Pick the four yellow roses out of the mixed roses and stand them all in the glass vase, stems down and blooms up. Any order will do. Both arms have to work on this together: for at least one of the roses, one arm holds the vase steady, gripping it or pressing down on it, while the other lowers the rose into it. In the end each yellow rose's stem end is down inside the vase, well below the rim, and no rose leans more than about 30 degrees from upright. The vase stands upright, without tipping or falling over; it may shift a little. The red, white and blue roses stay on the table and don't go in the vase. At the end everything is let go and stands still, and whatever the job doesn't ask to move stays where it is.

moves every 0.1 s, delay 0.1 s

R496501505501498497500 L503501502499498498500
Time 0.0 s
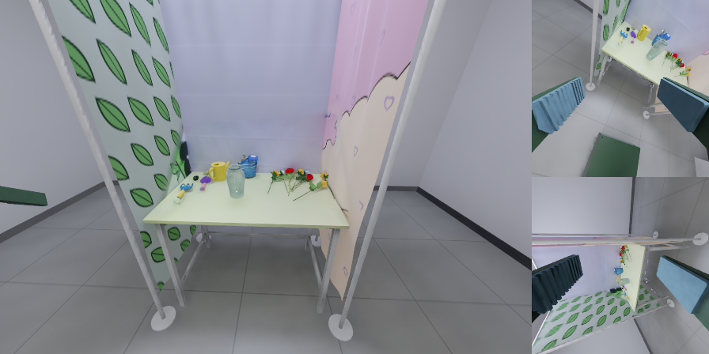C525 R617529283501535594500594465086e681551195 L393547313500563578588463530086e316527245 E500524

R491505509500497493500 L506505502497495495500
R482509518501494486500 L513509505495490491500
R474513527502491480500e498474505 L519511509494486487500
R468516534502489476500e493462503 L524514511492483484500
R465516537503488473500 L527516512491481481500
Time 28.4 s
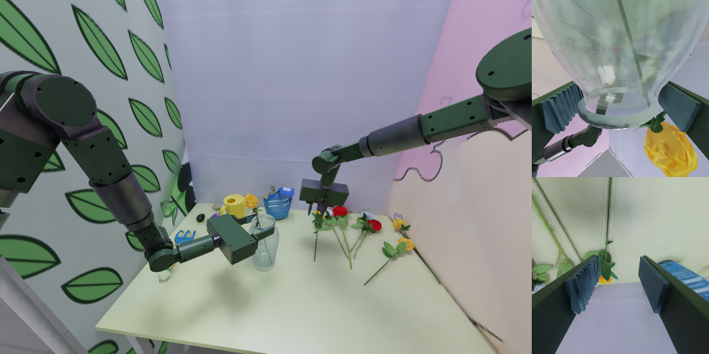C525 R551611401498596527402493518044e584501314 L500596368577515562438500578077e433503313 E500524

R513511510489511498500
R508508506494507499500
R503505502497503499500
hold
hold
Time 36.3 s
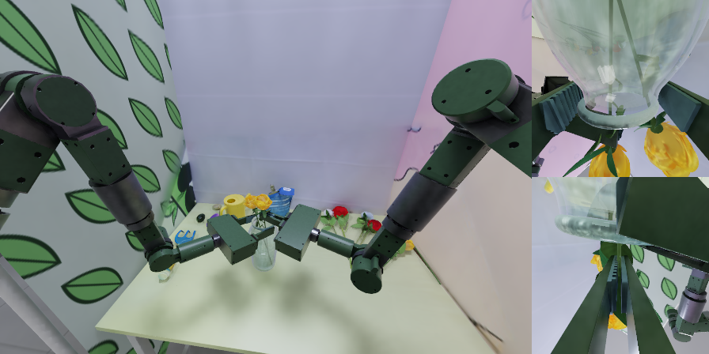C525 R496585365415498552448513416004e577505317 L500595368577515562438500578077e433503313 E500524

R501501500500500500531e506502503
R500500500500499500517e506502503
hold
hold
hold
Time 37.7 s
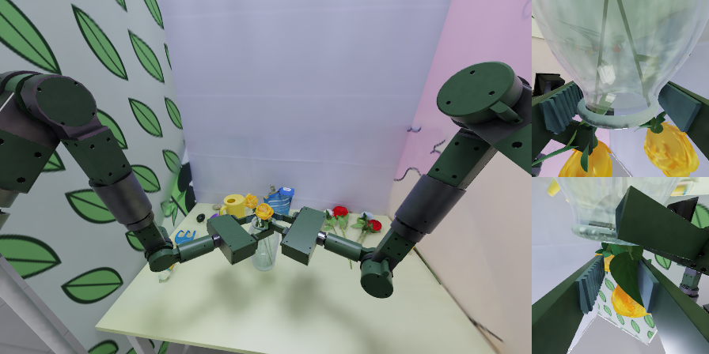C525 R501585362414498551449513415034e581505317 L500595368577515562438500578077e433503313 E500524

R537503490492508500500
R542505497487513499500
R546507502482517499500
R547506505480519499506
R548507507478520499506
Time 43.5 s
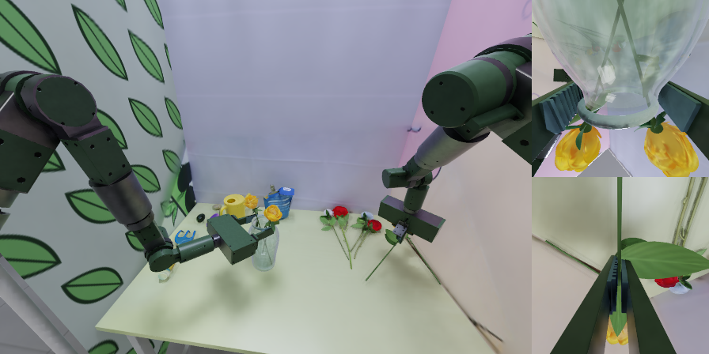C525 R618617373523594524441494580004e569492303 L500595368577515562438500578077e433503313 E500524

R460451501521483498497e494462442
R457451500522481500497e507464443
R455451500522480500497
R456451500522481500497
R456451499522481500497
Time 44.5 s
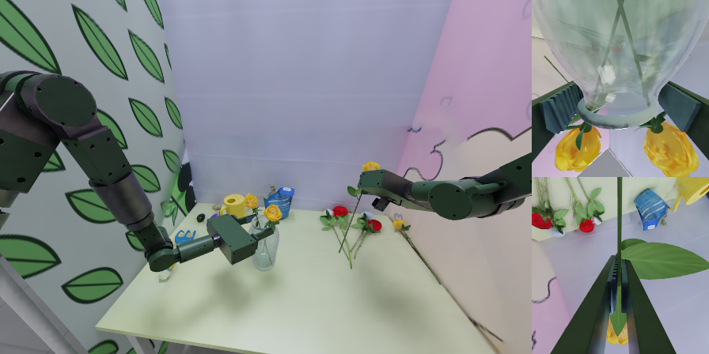C525 R571565373480542589408460498004e582467260 L500595368577515562438500578077e433503313 E500524

R454456498520480500497
R453459499519480500497
R449468501515480500497
R445476502511480499497
R442483503508480497497
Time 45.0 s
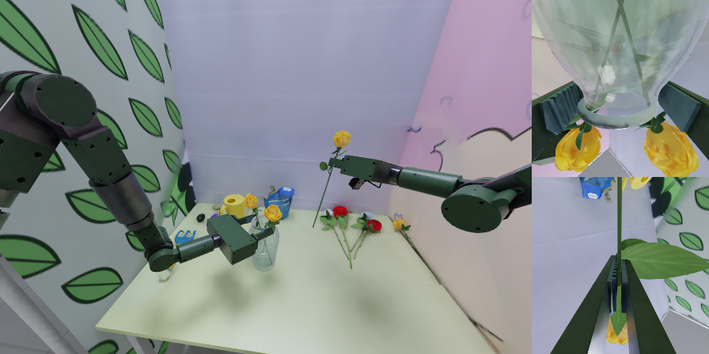C525 R544544373446512583418470451004e596468265 L500595368577515562438500578077e433503313 E500524

R440487503507480496497
R439488503506479497497
R439489504505479497497
R446490504505482497497
R452492503505484497497e496514528
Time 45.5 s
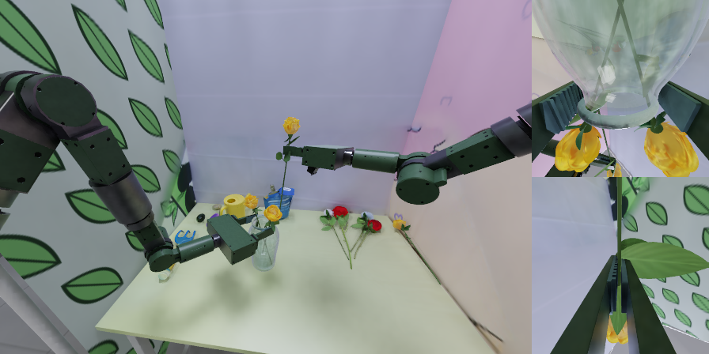C525 R511536374419507558442482420004e601473279 L500595368577515562438500578077e433503313 E500524

R467495502504488497497
R480498501502493498497
R491500500501497500497
hold
hold
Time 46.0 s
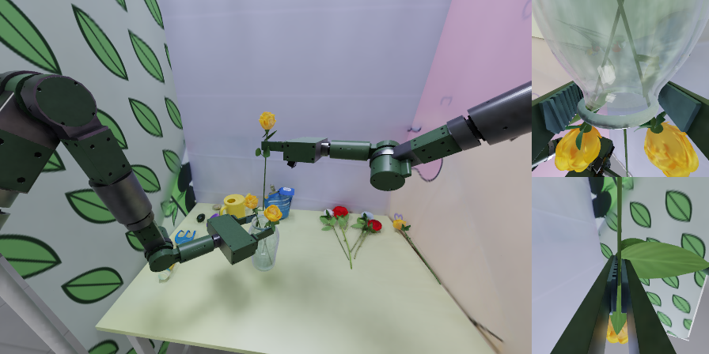C525 R498534375411507545455488412004e601478288 L500595368577515562438500578077e433503313 E500524

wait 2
R500503500
R501506500
R502514499
R502521498
R501529497
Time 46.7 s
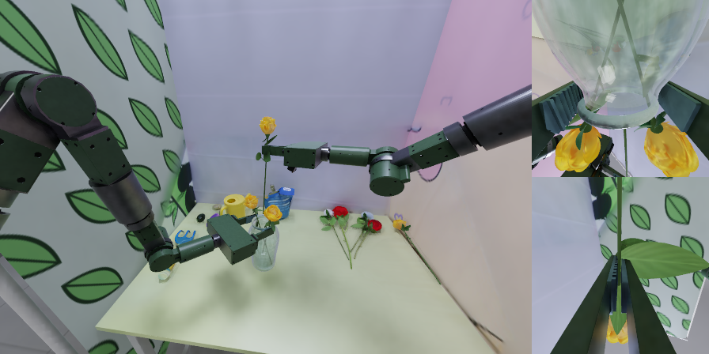C525 R499538375411506545455488412004e600479290 L500595368577515562438500578077e433503313 E500524

R501535497
R502541496
R502545496
R501547496e484520525
R501547495e483522525
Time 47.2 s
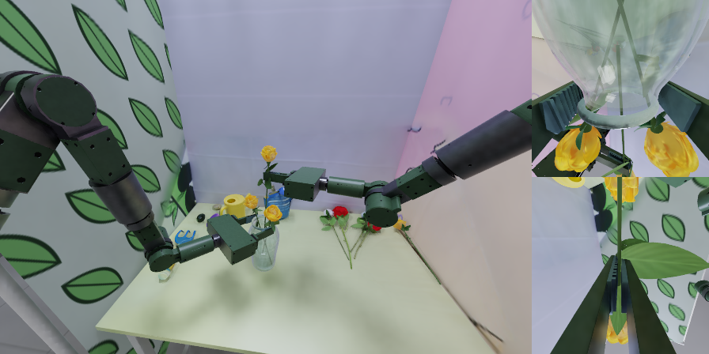C525 R499558373411506545455488412004e596487301 L500595368577515562438500578077e433503313 E500524

R501544495
R501539496
R501531497
R501524498
R500515498
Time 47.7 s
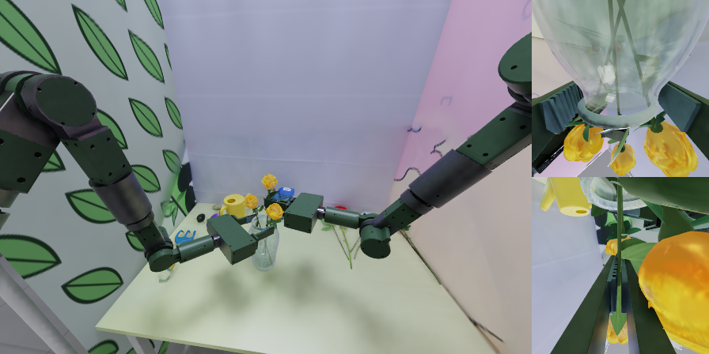C525 R500578371411506544455488412004e591498313 L500595368577515562438500578077e433503313 E500524

R500509499
R500504500500500500531
R500501500500500500531
R500500500500500500517
hold
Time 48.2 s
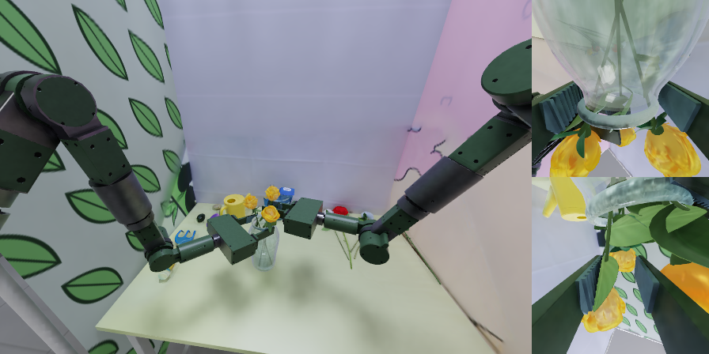C525 R500582371411507545455487412034e591501315 L500595368577515562438500578077e433503313 E500524

hold
hold
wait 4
R504500498
R508500496
R517500492
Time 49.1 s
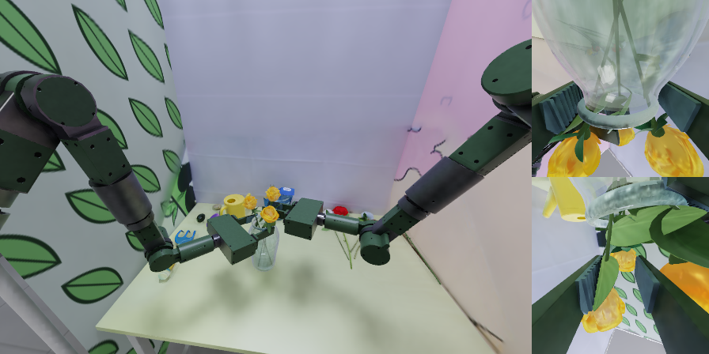C525 R501582370411507544455487411034e591500315 L500595368577515562438500578077e433503313 E500524

R525500489
R535503491497503496500
R542506494494506493500
R548510500491510489500
R553514506488514485500e493465463
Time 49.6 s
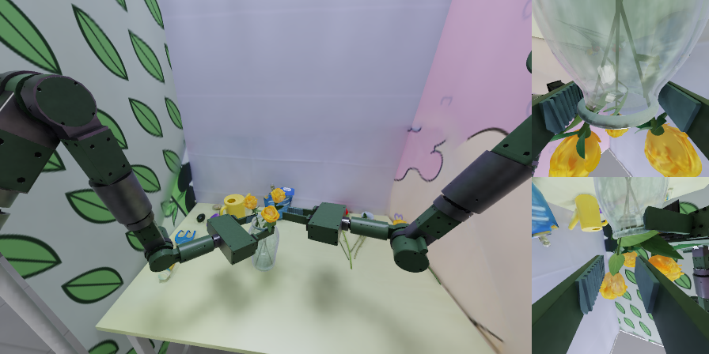C525 R518585366415517549448485416034e598494308 L500595368577515562438500578077e433503313 E500524

R556515510486516482500e484464459
R557517511485516480500
R558516511485516480500
R558516511485516480500
R558517511485517481500
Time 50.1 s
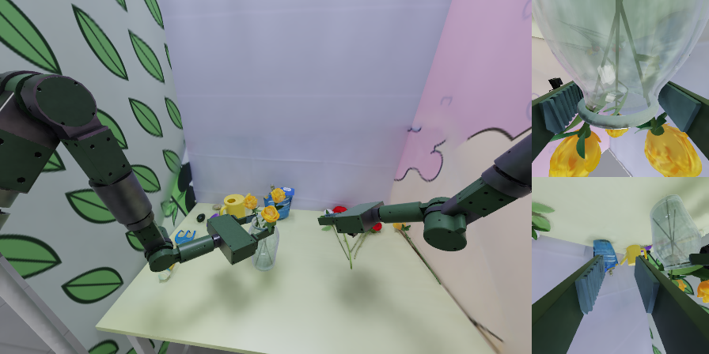C525 R550595371446559560421487440034e592478290 L500595368577515562438500578077e433503313 E500524

R558517511486517481500
R557518511488517480500
R558519510490518479500
R558519509492518478500
R557520509494518478500
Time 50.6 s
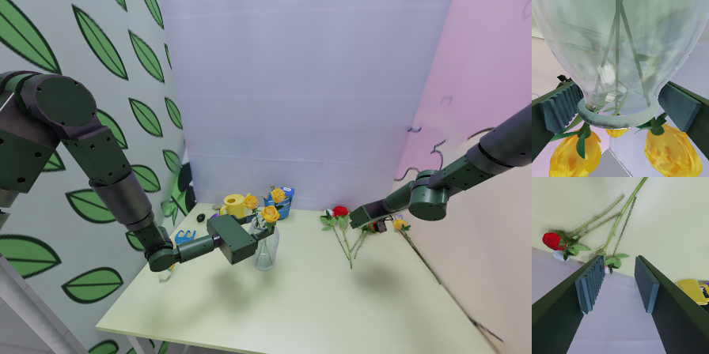C525 R583605377494584554405511472034e582478287 L500595368577515562438500578077e433503313 E500524

R557521509495519478500
R557522507495519477500
R556522507494518477500
R556522508494518477500
R551520507495517480500
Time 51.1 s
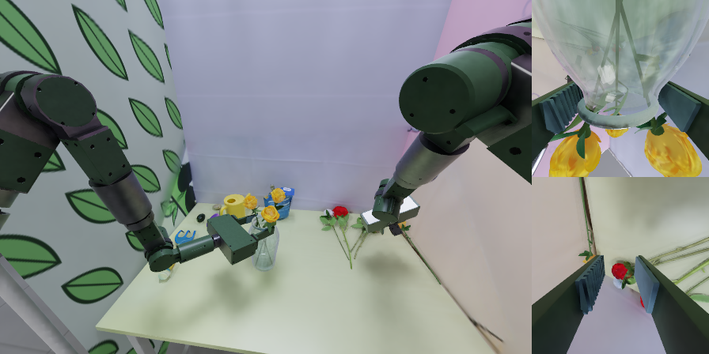C525 R615615382548580537413550504034e556496301 L500595368577515562438500578077e433503313 E500524

R544518505496514483500e508538536
R530513503497510488500e517523526
R519508502497506493500
R509504501499503497500
R502501500
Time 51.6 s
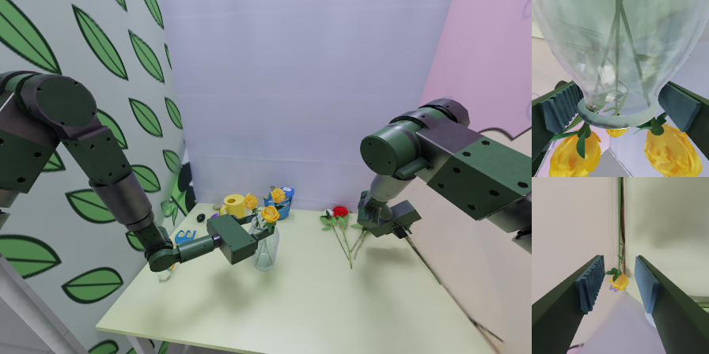C525 R632621384571567521430569516034e557511316 L500595368577515562438500578077e433503313 E500524

hold
hold
hold
R503503502
R506505504
R510509508500500500491
